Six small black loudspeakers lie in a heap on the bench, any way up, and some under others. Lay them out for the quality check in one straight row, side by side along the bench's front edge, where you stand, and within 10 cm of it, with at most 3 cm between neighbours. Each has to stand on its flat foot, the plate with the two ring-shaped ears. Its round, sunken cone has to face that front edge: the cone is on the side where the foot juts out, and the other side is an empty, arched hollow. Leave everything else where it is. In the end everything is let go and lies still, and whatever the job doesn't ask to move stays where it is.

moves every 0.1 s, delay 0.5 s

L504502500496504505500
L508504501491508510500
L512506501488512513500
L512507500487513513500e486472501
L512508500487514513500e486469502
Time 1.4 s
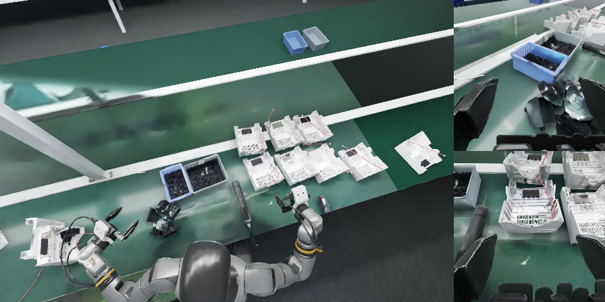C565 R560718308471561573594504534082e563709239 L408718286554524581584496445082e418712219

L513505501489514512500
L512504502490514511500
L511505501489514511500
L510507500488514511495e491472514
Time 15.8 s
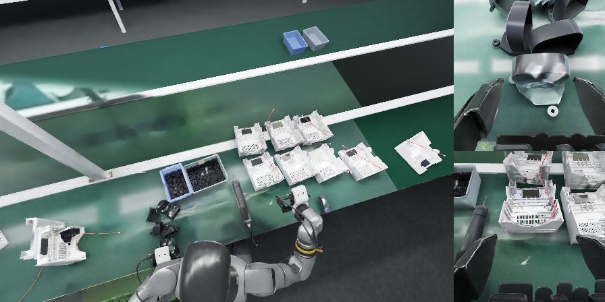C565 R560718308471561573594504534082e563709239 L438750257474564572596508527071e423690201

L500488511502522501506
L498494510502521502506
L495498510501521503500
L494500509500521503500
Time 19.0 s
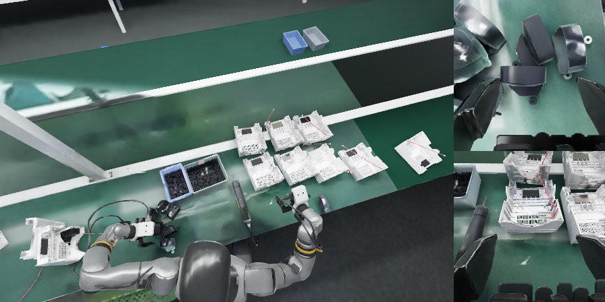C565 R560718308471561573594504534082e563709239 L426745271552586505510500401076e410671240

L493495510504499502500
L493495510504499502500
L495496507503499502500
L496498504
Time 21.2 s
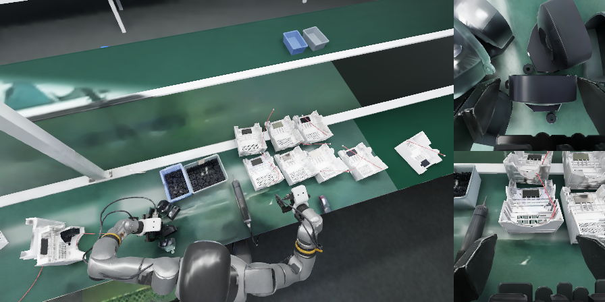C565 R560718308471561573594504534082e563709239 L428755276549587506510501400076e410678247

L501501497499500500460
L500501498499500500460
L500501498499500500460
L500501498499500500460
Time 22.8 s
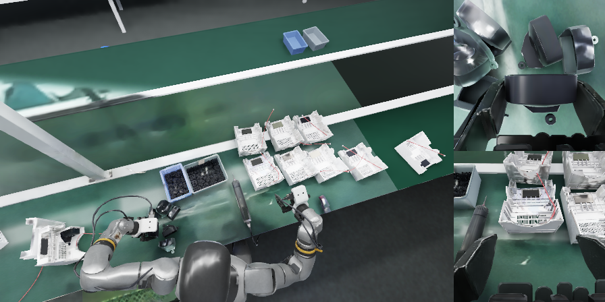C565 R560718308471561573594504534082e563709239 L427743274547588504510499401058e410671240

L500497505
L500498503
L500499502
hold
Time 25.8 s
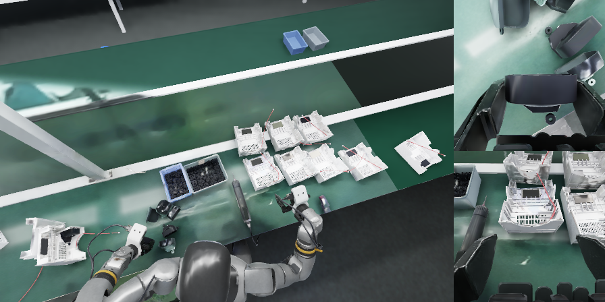C565 R560718308471561573594504534082e563709239 L420739263509591540598500478058e419658219

L499520486502481496490
L500527486501484496490
L501523487498491498490
L501521487496495499490
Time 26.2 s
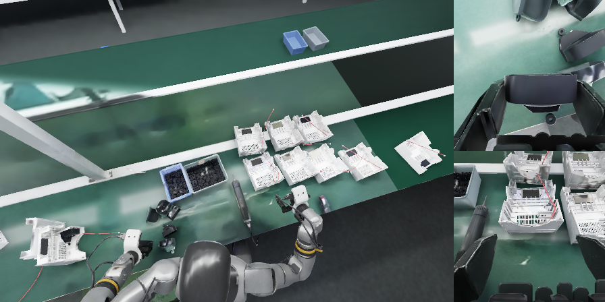C565 R560718308471561573594504534082e563709239 L418739260501589546600497504058e420659215

L502520490497499500490
L502519492
L502517490497500500490
L503514490496500499490
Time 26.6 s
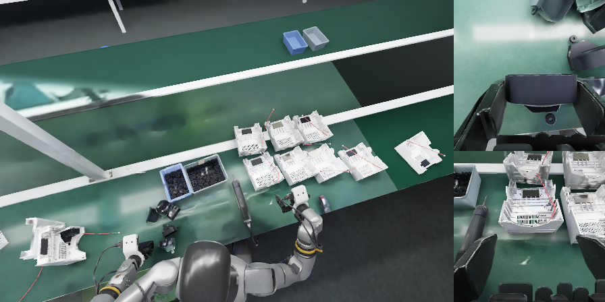C565 R560718308471561573594504534082e563709239 L417744259495586551597492522058e419665212

L504512491496500499490
L504511492497501500490
L504511493
L504511493497502500490
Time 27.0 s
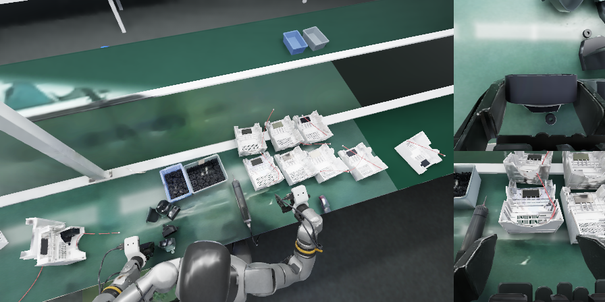C565 R560718308471561573594504534082e563709239 L416750258494586551596492526058e416670212

L504509493497502499490
L504505493497502499490
L504503493497501500490
L504503493497502500490
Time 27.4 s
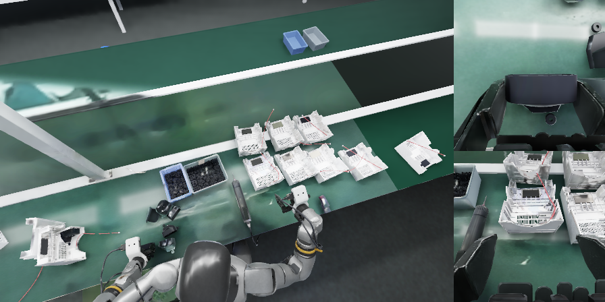C565 R560718308471561573594504534082e563709239 L416754257493586551596492527058e415674212

L504503493497502500490
L505503493497502499490
L504503494497501499490
L504503494
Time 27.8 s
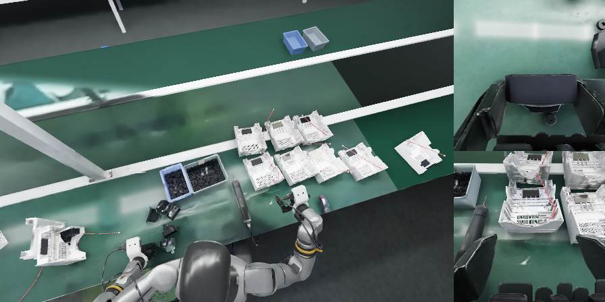C565 R560718308471561573594504534082e563709239 L416755257493586551596492527058e415675212

L503502495
L502501497
L501501498
L501501498
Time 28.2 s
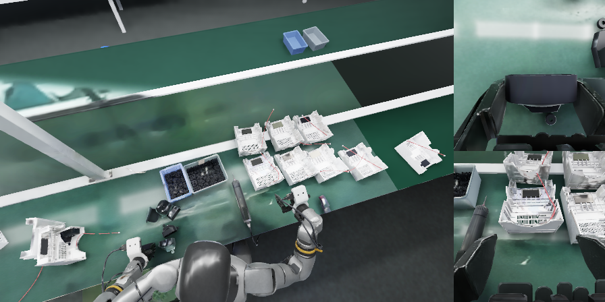C565 R560718308471561573594504534082e563709239 L416755257493586551596493526058e415675212

L501501498
hold
hold
L501501499500500500515
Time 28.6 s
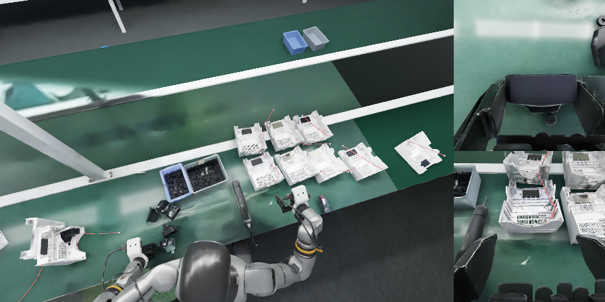C565 R560718308471561573594504534082e563709239 L417755257493586550596493526058e415675212

L501501499500500500515
L500500500500500500512
L496496508504500502500
L497496507503500501500
L498498505
L498499503
L500487495
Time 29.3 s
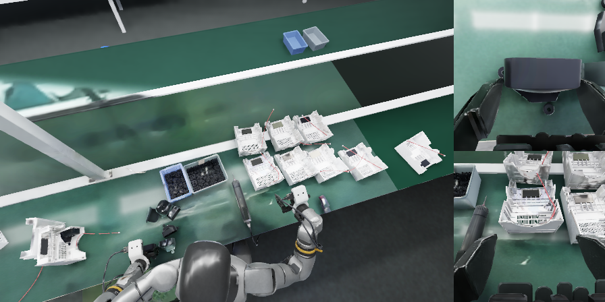C565 R560718308471561573594504534082e563709239 L418757254495589546596492526071e415675212

L502475489
L505466491502504500500
L508464501505508499500
L511466509507514498500
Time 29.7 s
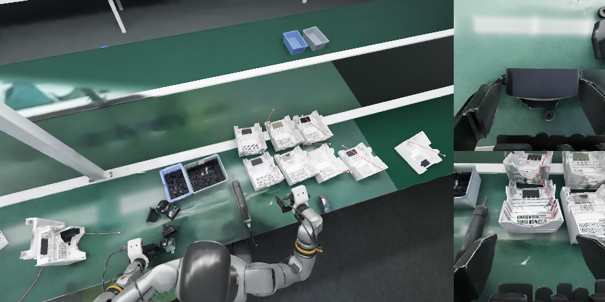C565 R560718308471561573594504534082e563709239 L417756255494587548596492526072e416673212

L513468514508519497500
L514477515508522498506
L514485514507522498506
L514493512506521498506
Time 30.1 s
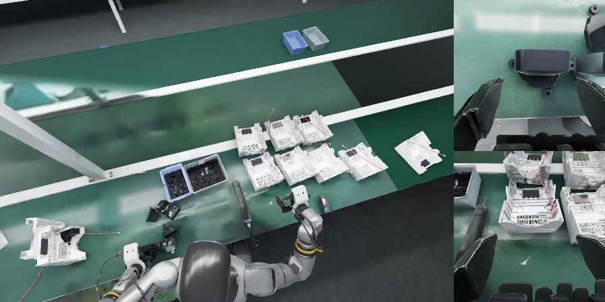C565 R560718308471561573594504534082e563709239 L418746250495588548597492524072e420664210

L512497510506521499500
L512499509506521499500
L512500507506522499500
L512500506506522499500
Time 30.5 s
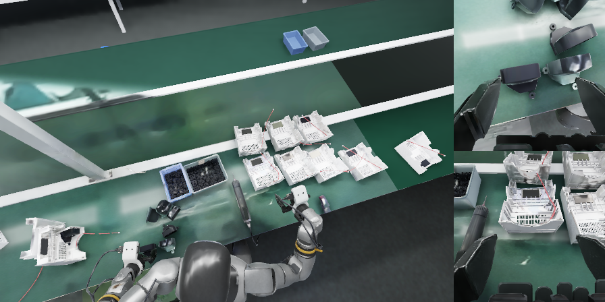C565 R560718308471561573594504534082e563709239 L423738255511582555599487499077e424659211

L512500506506522500500
L512500504505521500500
L512500503504521500500
L511500503505521500500
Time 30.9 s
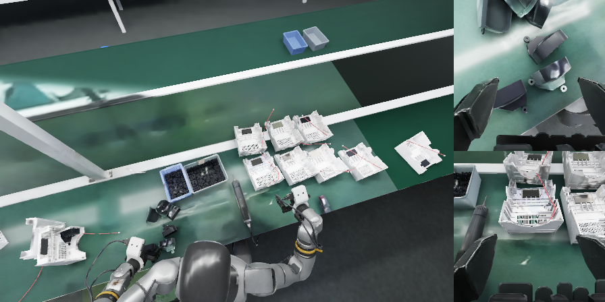C565 R560718308471561573594504534082e563709239 L428737259528578556595485472080e421661211

L510499503505522501500
L510499502505522502500
L509499502505522502500
L509499502505522502500
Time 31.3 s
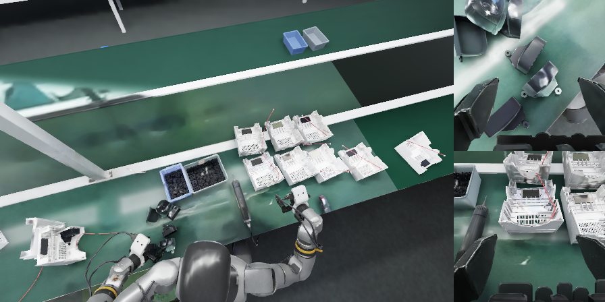C565 R560718308471561573594504534082e563709239 L433737261544574551584487447080e418664213

L508500501505521503500
L507500501505521503500
L507500501505521503500
L506499501505521504500
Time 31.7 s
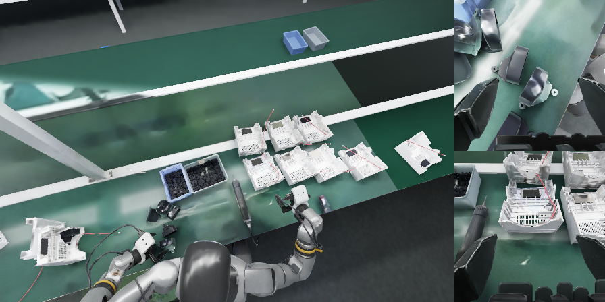C565 R560718308471561573594504534082e563709239 L437737262555572543568490428080e416666216

L505499501505521505500
L504499501505521505500
L503499502505521505500
L502499502505521506500
